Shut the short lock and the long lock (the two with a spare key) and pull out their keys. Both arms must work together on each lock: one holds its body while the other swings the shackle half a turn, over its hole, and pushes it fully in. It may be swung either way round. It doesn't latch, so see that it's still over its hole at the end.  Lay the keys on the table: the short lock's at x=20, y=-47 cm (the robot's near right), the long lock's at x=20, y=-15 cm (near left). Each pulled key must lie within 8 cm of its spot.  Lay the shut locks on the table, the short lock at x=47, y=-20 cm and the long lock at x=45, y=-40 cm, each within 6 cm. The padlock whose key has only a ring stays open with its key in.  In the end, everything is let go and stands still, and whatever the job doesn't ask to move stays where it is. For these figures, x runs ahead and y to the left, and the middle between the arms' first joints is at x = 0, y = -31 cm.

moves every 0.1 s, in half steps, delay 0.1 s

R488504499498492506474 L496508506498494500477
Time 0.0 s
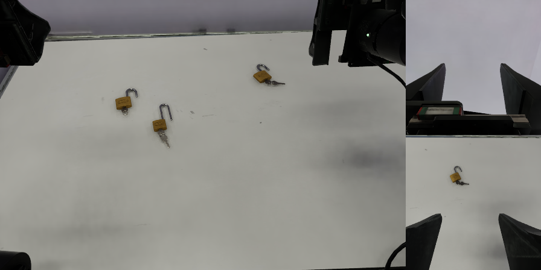C549 R561578367494543590600502505084 L440551347513504599401505513085

R476510500493484513474 L493516511498486500477
R464516501488476525481 L506538521494482500484
R459522505483474535500 L518556527490482499500
R451528508478468544500 L531576539486478499500
R441528507476464554500 L533584545484472497500
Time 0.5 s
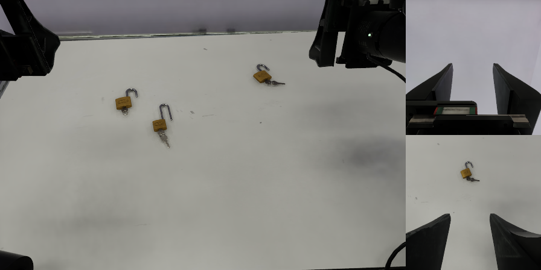C549 R557580367481547586598513514058 L444559349510512599401504510062

R435524509475460560500 L538592549484470495500
R429516510477458564500 L540594549484468495500
R425510510479454565500 L540592549487468493500
R425508510481454567500 L546592548487470493500
R429504508481454567500 L551590546487470491500
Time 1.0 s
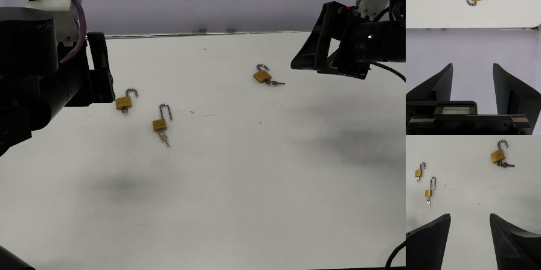C549 R550590369450552570585547526058 L456585357500534594400500500062

R431500509483454567500 L553592544487472491500
R435502505483452565500 L555590546487472491500
R438502503481452565500 L560578551489472489500
R444500502483454561500 L562556557497474486500
R448496502483458559500 L562546555501476486500
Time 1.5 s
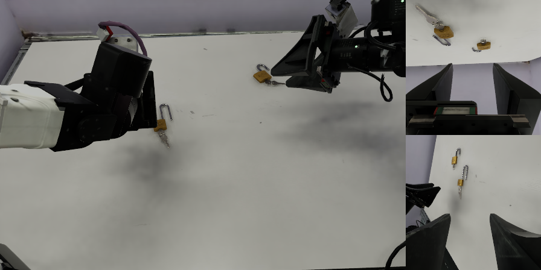C549 R539599371420539546555578529058 L466611363487553584401494488062

R458488505488464551500 L550532548505482486500
R465482509492470546500 L543522541509484489500
R475482510493478536500 L531506535511488491500
R481482511492484527500 L526498528513490493500
R487476511496490520500 L518486524513492493500
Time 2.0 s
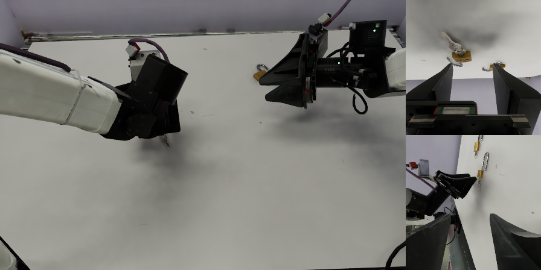C549 R532606371407522529528594521058 L473624368483559579402496482062

R491470509501492512500 L514478521512494495500
R495468510505494508500 L511472519512494495500
R497472510508494507500 L511472519512494497500
R497474510508494505500 L511472519512494497500
R497476508508496505500 L509474517512494497500
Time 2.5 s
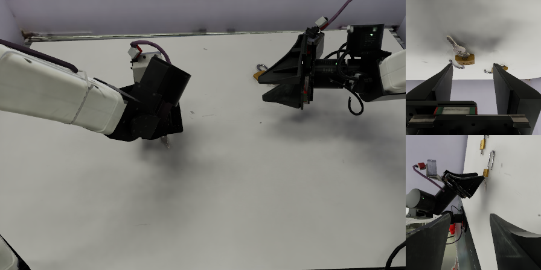C549 R532605372405517526523596519058 L474625369483558579402497481062

R497482508506496504500 L507478515510496497500
R498492502 L503486508506496498500
L500494504
L500496502
hold
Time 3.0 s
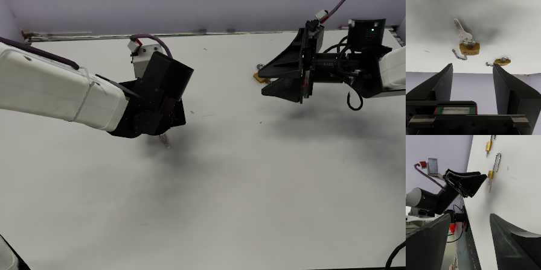C549 R531602373404514524520595522058 L475621371482554582402500478062

hold
L500504498
hold
hold
L500504498
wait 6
L502502500500502500490
L502506502502502500490
L504514504502500498492
L503522508
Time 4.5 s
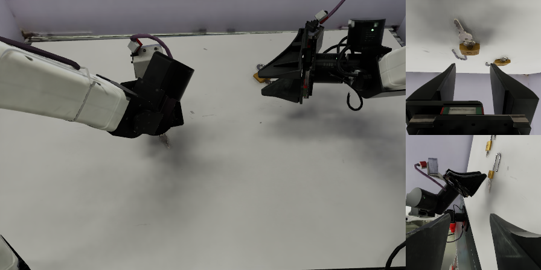C549 R531602373404514524520596522058 L475622371481554582402500478053

L501530508
L499534508504498498500
L498536504502498498500
L492536499500498500500
L490526497
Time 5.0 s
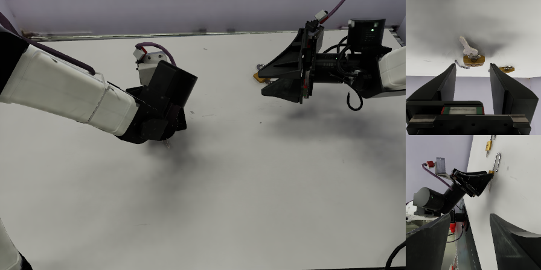C549 R531602373404514524520596522058 L476627373481554582402500478053

L490516497
L490508497
L490508497
L488508495
L488508495
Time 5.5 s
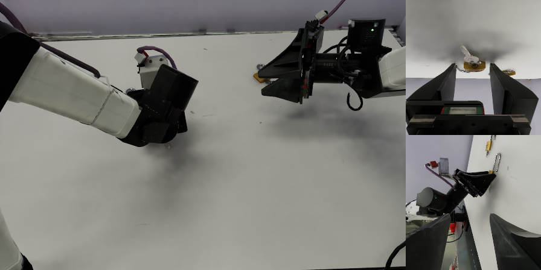C549 R531602373404514524520596522058 L476629373481554582402500478053

L488508495
L490506495
L492506495
L494506494
L494506494
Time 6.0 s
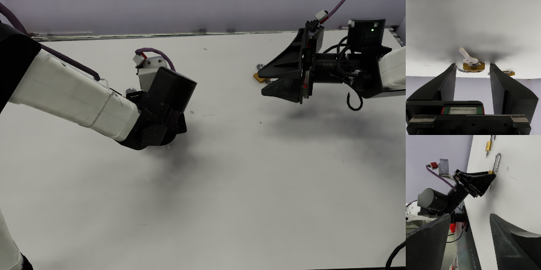C549 R531602373404514524520596522058 L476629373481553583403501477052

L496506494
L494506494
L496506494
L496506494
L496506494
L496506494
L496506494
L496506494496500502460
L496506494496500502460
L500504496496502500471
L500504496498502500484
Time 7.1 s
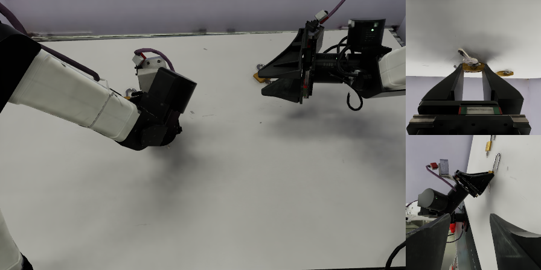C549 R531602373404514525520596522058 L476629373481553583403501477029

L500504496498502500484
L500504498498502500484
L504500498498506500490
L506496498496508498490
L510482499498516500490
L512470499498522500490
L518454501502534504490
L523440508505544508490
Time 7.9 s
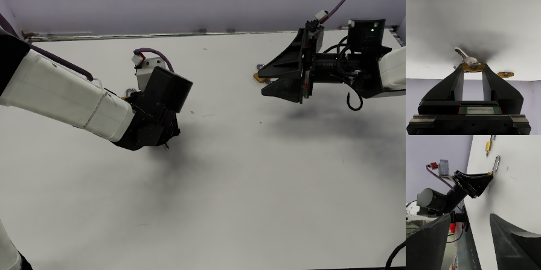C549 R531602373404514525520596522058 L476629371485556581402500483029

L533424519511554515490
L542408529517560517490
L551394538525566520490
L555384542530568520490
L558378549539570519490
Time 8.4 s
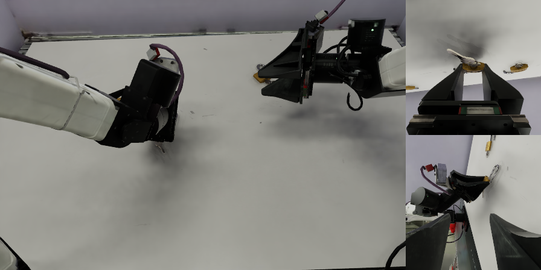C549 R531602373404514525520596522058 L478626367505562578402488516029

L564374553543570517490
L568372556549570516490
L574368560553570512490
L579360562559570509490
L583350567564572505490
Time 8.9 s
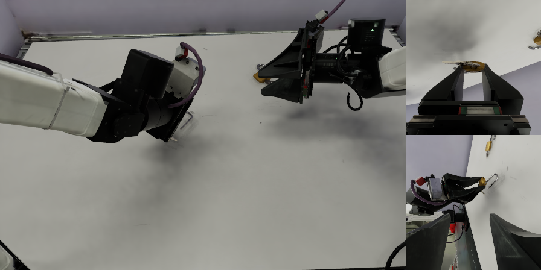C549 R531602373404514525520596522058 L484622366528563573421472555029

L587342569568572501490
L589336571572572498490
L589334571577572492490
L585338567579572488490
L581346565579572486490
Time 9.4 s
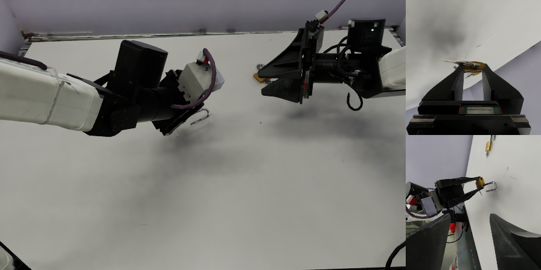C549 R531602373404514525520596522058 L492616368552557563453458577029

L579352560579572486490
L580362556579572484490
L580372552579574484490
L576378550578574482490
L572380548578574478490
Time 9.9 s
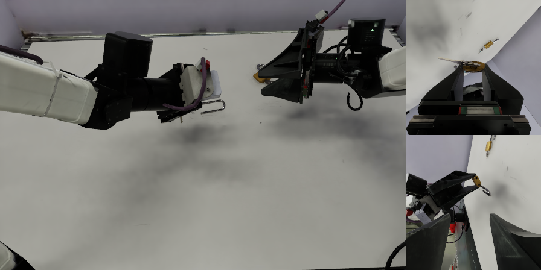C549 R531602373404514525520596522058 L499611371576545547484443580029

L567384543576574474490
L561392537574576472490
L556398530573574470490
L552402528571570469490
L548404528566562471490
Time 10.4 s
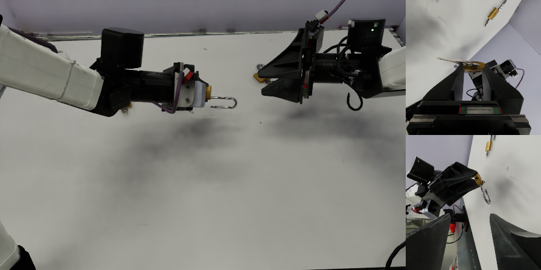C549 R531602373404514525520596522058 L505609374593531521507429570029

L542410527564554473490
L534414531560540477490
L523424534556530482490
L518430529545518486490
L516434527539512487490
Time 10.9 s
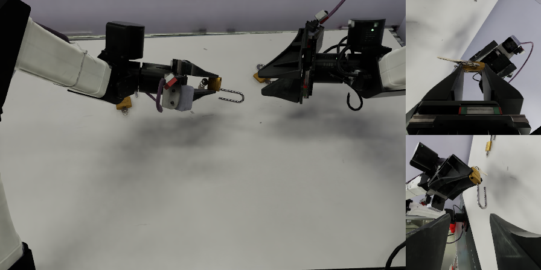C549 R531602373404514525520596522058 L509605377598520502516417554029

L514440523533508489490
L512442523531508488490
L512442525529506488490
L512444525529506488490
L510448523525504490490
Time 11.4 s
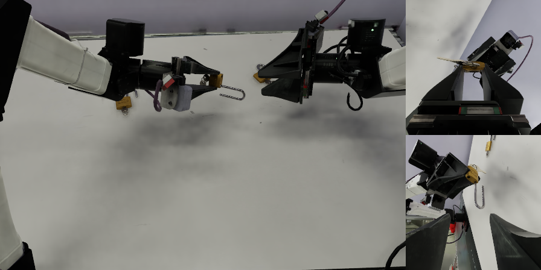C549 R531602373404514525520596522058 L510603377598518500516414549029

L507460517521502492490
L503476510514502495490
L502488506510500497490
L502494504
hold
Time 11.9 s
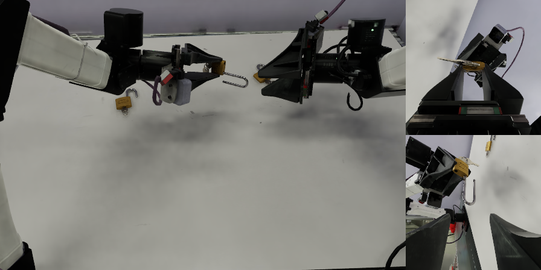C549 R531602373404514525520596522058 L511597380599514499513409540029

hold
L500504500
L500506500
L498506500
L500506500
L498506500
L500504500
L498504500
L500504500
R500496502500500502500 L500504500
R498492504500500506500 L500504500
R494492506491502511500 L500504500
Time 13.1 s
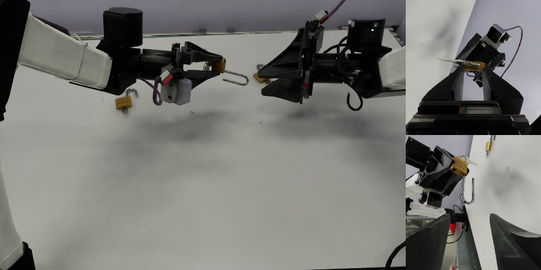C549 R531602373404514525520596521058 L511597380599514500513409539029

R491490507485502517500 L500504500
R488490505472504524500
R488490503461504531500
R484490501457506533500
R480494496455504533500
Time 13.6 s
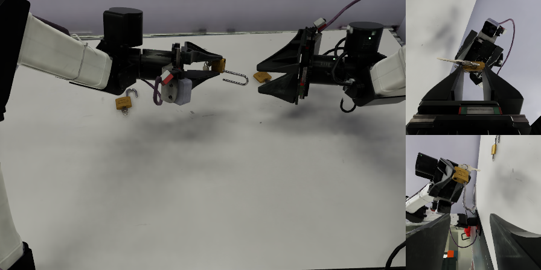C549 R530603376404508527510599505058 L511597380599514500513409539029

R472496496460504527500
R468496501464504521500
R465496505475502514500
R465496511485502509500
R467492513496502506500
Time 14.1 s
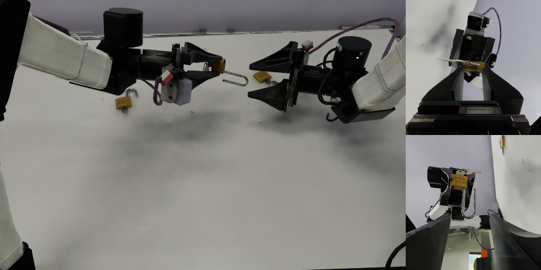C549 R525605376404502527497598479058 L511597380599514500513409539029

R469488516
R479488510506502502500
R487490507506502500500
R494492506506502500500
R496494504
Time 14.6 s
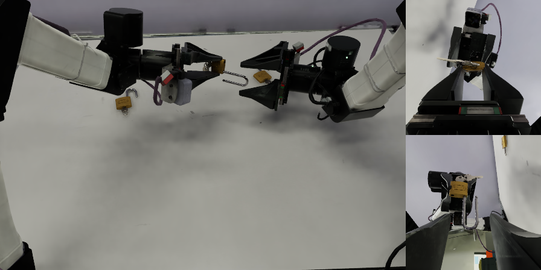C549 R522604378404502526495597476058 L511597380599514500513409539029

R496494504
R496494504
R496494504
R496494502
R496496500
hold
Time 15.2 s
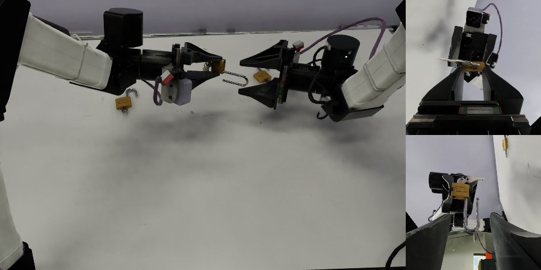C549 R521604378404502527495597477058 L511597380599514500513409539029

hold
hold
hold
hold
R500500500500500500460
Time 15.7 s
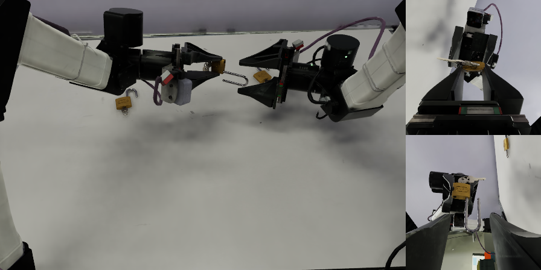C549 R521603378404501527495598478058 L511597380599514500513409539029

R500500500500500500460
R500500500500500500460
R500498500500500500476 L498504498
R500498500500500500476 L498504498
R500498500500500500476 L498504498
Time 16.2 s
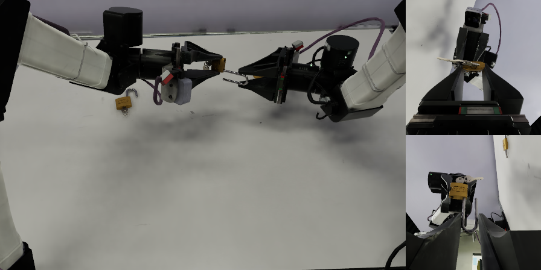C549 R521604378404501527495597478024 L511597380599514500512409538029

R502506498502496496490 L502512498490500503490
R504516498503494490490 L504518496483498507490
R512520499511492485490 L508524499475496512490
R520520500518490481490 L512526503471494514490
R528518500526488478490 L518524505469494516490
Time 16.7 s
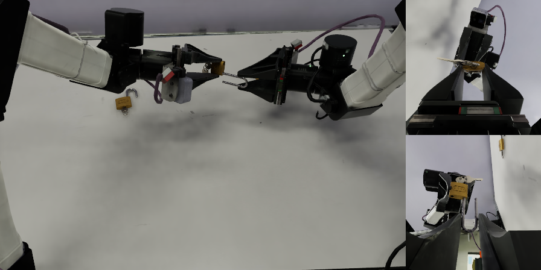C549 R521606378403504525499598482024 L511599380599517500515412545029

R534516499534488477490 L524522506471494518490
R540514499538488475490 L528520506471496518490
R542512497542488475490 L528520506473496518490
R540516497542488475490 L526522506471496518490
R538520497542486475490 L524526504471494518490
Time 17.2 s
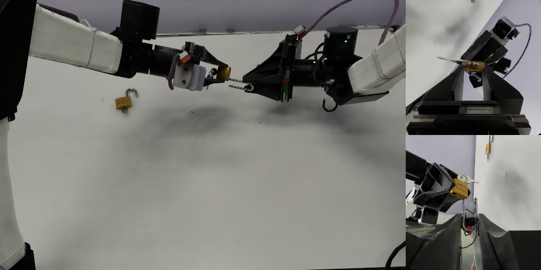C549 R525609380403512521513599506024 L515603381597526498522424561029

R536520497544486475490 L522526504469494518490
R536518497546486476490 L522526504471494518490
R538516497548488478490 L522524502469494518490
R538514497550488478490 L524522502471494518490
R536514499552488480490 L522522502469494518490
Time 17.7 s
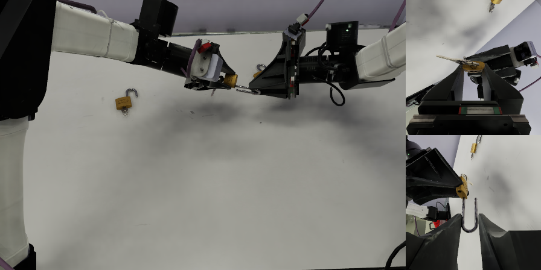C549 R529613381404519519525590536024 L519609383594535495527439574029

R534512501552488480490 L520522502469494518490
R534512505554490480490 L518522503469494518490
R532510505556490480490 L516522501469494516490
R532510507556490480490 L516522501469494516490
R532510507558492480490 L516522499469494516490
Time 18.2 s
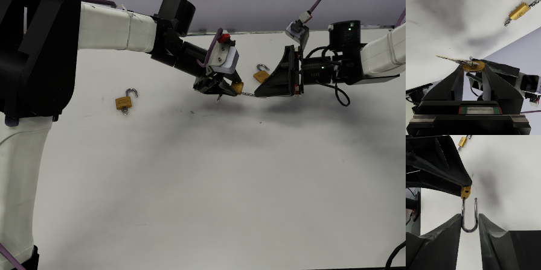C549 R532618383405524518530570564024 L523614384590543490531456585029

R532510505558492482490 L514524497467494517490
R530510504558494482490 L514524495465494517490
R530514500557494484490 L513528489462494519490
R528514502559494485490 L511530487460494519490
R526514502559494485490 L509530487460494519490
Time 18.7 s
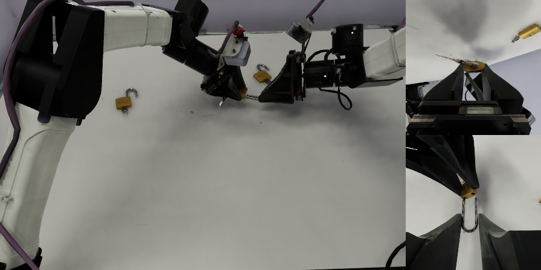C549 R535621384406527521531542585024 L526620386586549484532474591029

R526512504561496485490 L507528487460494519490
R524512500555496486490 L507524489463494517490
R522512498551498488490 L505522488467494515490
R518508495541498491490 L506514494475496512490
R517508493531498494490 L508508501483496509490
